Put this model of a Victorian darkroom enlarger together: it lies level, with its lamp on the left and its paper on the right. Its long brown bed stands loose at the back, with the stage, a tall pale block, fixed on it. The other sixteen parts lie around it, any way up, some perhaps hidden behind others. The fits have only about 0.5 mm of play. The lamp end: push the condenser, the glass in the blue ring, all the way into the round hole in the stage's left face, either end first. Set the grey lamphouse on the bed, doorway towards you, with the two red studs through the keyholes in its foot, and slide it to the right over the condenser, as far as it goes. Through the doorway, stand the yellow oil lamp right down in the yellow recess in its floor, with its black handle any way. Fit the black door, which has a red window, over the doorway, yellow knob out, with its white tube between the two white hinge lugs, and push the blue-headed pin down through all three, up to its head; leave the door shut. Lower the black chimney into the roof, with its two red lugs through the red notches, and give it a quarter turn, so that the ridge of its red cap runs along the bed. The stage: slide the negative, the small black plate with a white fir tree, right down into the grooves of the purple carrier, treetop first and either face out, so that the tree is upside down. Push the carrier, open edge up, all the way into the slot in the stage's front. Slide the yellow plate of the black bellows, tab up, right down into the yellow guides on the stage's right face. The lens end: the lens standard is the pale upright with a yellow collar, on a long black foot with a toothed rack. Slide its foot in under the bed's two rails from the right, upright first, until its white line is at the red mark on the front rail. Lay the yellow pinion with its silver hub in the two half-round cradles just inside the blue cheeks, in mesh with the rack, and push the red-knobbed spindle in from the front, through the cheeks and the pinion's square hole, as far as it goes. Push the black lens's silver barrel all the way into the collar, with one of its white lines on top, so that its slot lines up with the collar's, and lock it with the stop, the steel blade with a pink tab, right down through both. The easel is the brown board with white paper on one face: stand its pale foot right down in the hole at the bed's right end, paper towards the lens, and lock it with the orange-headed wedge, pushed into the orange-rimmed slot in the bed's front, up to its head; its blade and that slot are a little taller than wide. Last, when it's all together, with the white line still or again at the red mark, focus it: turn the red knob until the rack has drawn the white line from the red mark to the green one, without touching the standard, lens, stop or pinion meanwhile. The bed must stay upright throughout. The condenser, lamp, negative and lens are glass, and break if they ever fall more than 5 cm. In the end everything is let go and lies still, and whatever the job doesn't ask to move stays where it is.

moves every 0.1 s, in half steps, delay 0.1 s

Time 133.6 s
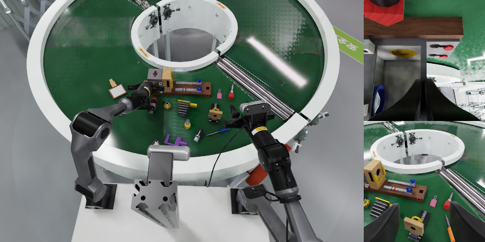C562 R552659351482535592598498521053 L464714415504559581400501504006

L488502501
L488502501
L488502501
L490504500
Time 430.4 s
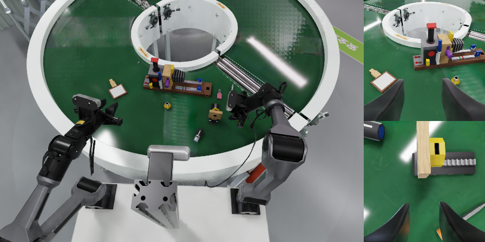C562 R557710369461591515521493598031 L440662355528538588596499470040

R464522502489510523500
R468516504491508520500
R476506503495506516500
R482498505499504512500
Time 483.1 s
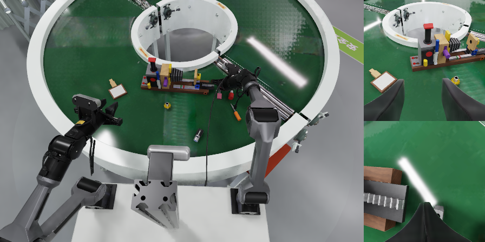C562 R550724419467584543594535504000 L440662355528538588596499470040

R478494509
R476498503
R474500501
R474500501
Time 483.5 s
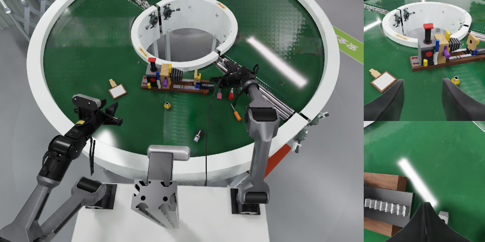C562 R548723421467584542594535504000 L440662355528538588596499470040

R472500503
R472498503
R478498503
R480498503
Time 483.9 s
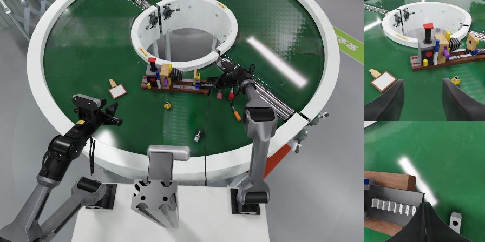C562 R545723421467585542594535504000 L440662355528538588596499470040

R478498503
R476498505
R474500505
R474500503
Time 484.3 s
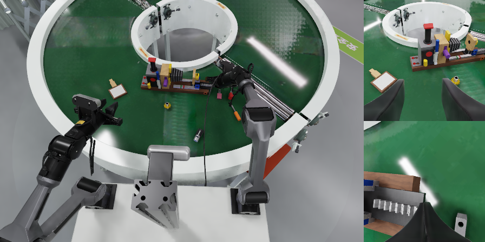C562 R543723421467585542594535504000 L440662355528538588596499470040

R480500503
R486498505
R490498504
R492498504
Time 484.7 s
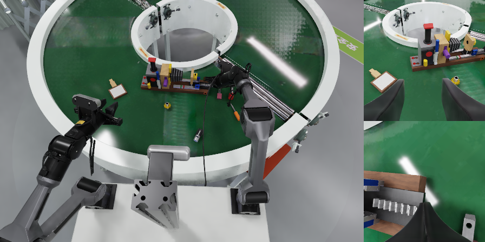C562 R541723421467585541594535504000 L440662355528538588596499470040

R492498504
R492498504
R492498502
R494500502
hold
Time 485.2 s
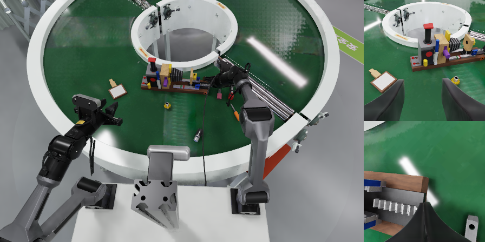C562 R540723421467585542594535504000 L440662355528538588596499470040

hold
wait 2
R494500500
R488502501
R480502501
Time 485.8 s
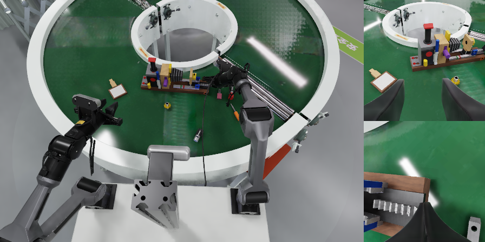C562 R540723421467584542594535504000 L440662355528538588596499470040

R474500503
R480500503
R482500501
R484500501
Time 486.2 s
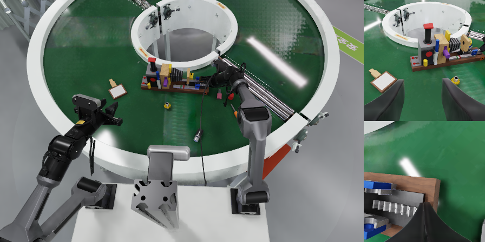C562 R536723422467584542594535504000 L440662355528538588596499470040

R486500503
R484500503
R484500501
R486500501
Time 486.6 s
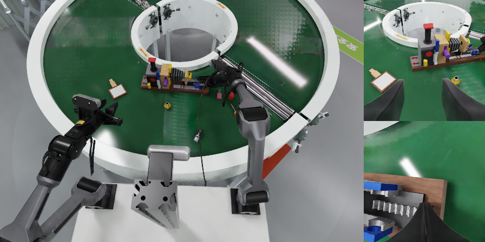C562 R534723422467584542594535504000 L440662355528538588596499470040

R486500501
R492500500
R496500500
hold
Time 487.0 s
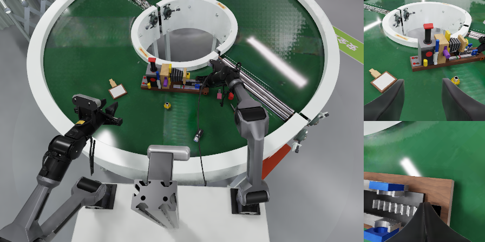C562 R532723422467584542594535504000 L440662355528538588596499470040

hold
R496500502
R494500502
R496500500
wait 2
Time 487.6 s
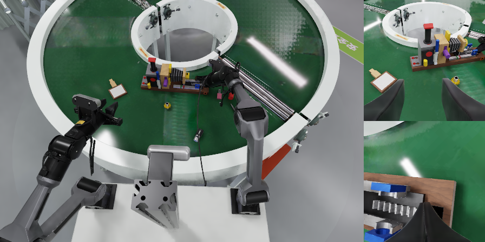C562 R532723422467584542594535504000 L440662355528538588596499470040

hold
R506486492
R513474485
R523448471
R528424461500496498500
R516432459506484494514
R500450460507470488507
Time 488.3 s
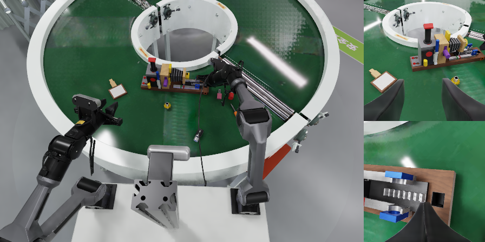C562 R533716418466584542594535506002 L440662355528538588596499470040

R478476461509458486509
R462488460507454486506
R448492460507452486513
R440490459507452488509
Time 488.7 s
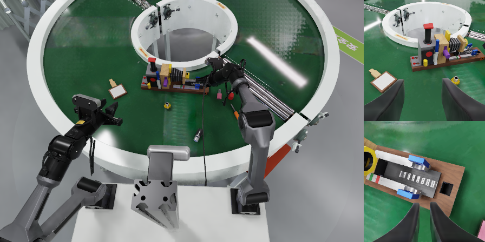C562 R530711413464585539593526527015 L440662355528538588596499470040

R434490457508452490513
R432492457508452490509
R428496455508452492513
R426496453508452492509
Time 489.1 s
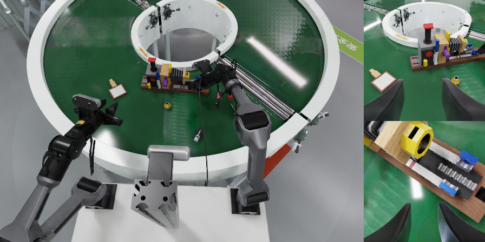C562 R519711407460586533583518552032 L440662355528538588596499470040

R426498453508454492513
R426500451508454494509
R428502451508452494514
R432504451508452494510
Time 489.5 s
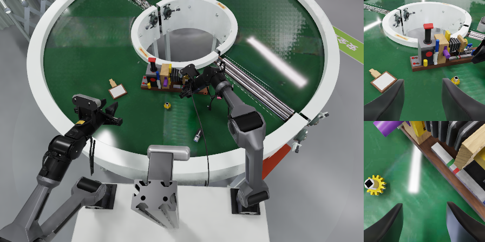C562 R506711401457586527567511573049 L440662355528538588596499470040

R454504464504468496505
R460508468504470498500
R465512470504472498500
R467516472504472498500
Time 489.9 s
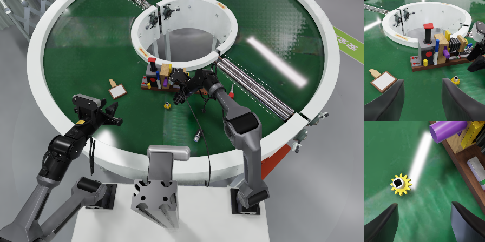C562 R498711395455586523552504586056 L440662355528538588596499470040

R471522473504474496500
R477526477502478498500
R483528483502482498500
R489524486500486498500
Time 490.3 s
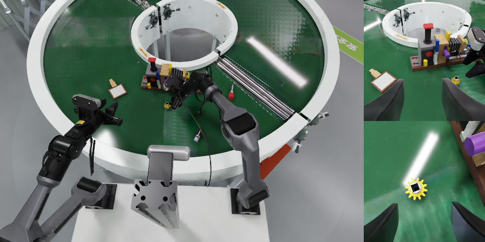C562 R493713392454586520539499592056 L440662355528538588596499470040

R491524488498490500500
R494524490498492500500
R494526492498494500500
R494526492498494500500
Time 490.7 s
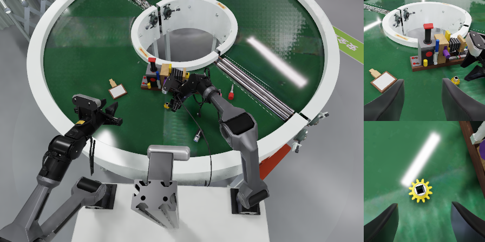C562 R492715391453586519533497594056 L440662355528538588596499470040

R496522492
R498516492
R500510494
R500510494
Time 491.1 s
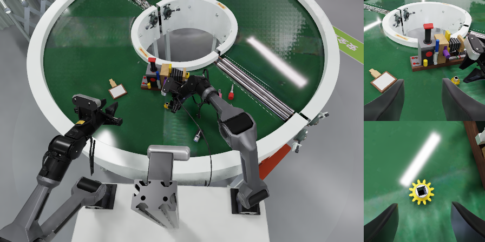C562 R491717391453586519531496595056 L440662355528538588596499470040

R500510492
R502508494
R502506496
R502502498
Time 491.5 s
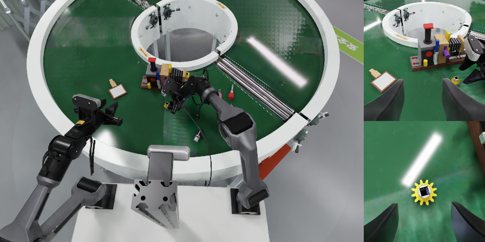C562 R491718390453586518531497595056 L440662355528538588596499470040

hold
hold
hold
hold
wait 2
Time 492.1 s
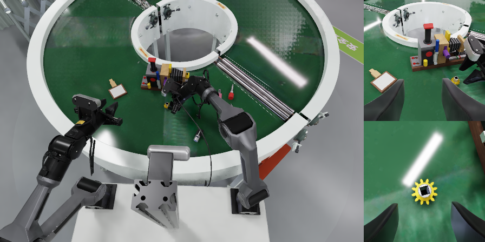C562 R491718390453586517531498595056 L440662355528538588596499470040

hold
R494512502
R488524507
R480536509
R475538511
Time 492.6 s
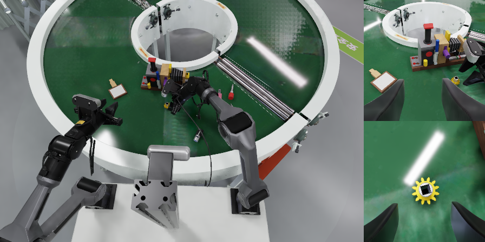C562 R491721390453587516531500595056 L440662355528538588596499470040

R477522511
R477512511
R477508513506498504500
R483502513506500504500
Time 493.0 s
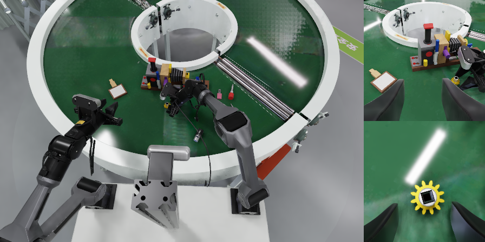C562 R489727390454587515531501595056 L440662355528538588596499470040

R486496509
R488490507
R488488507
R490490504
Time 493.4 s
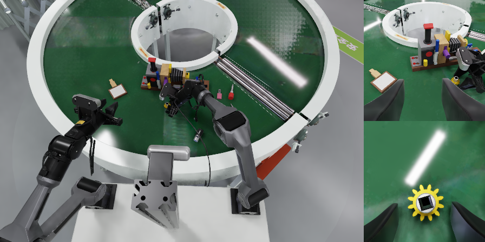C562 R488729391453587515532501595056 L440662355528538588596499470040

R490488506
R492490504504498502460
R494492504502498500460
R498496502502500500460
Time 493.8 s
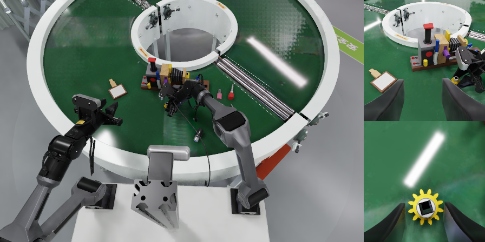C562 R487728392453586516531499595037 L440662355528538588596499470040

R500498500500500500468
R502502498500500498468
R502502498500500498468
R502492498
R504482500
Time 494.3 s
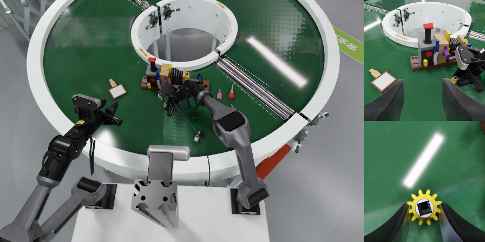C562 R486727392452586517531498595032 L440662355528538588596499470040

R504470500
R502458500
R502464500
R502474500
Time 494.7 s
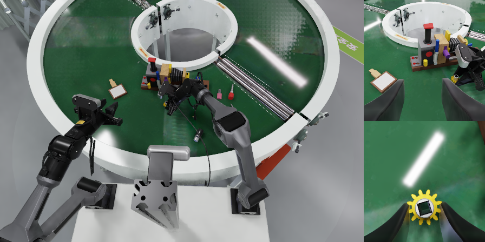C562 R486724392453587516531499595032 L440662355528538588596499470040

R502486500
R502490500
R502490500
R502490500
R502490500
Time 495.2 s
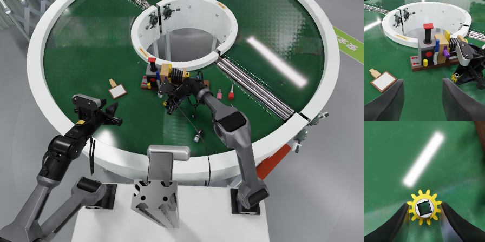C562 R486723391453587516531499595032 L440662355528538588596499470040

R502492502
hold
hold
hold
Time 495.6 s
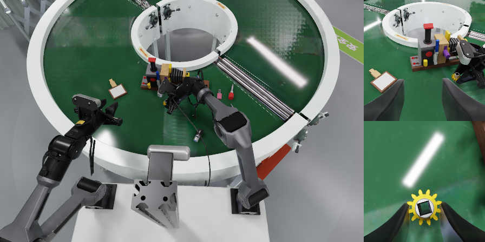C562 R486722392453587517530498595032 L440662355528538588596499470040

hold
R506494502504498496490
R508488502506494492490
R522484503511488483490
R532482502517484477490
R542484504521480471490
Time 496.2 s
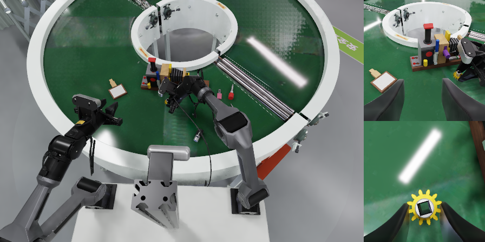C562 R489720392457589518527493596032 L440662355528538588596499470040

R546488506524476467490
R548494506524472463490
R550496508526472461490
R551498510524470461490
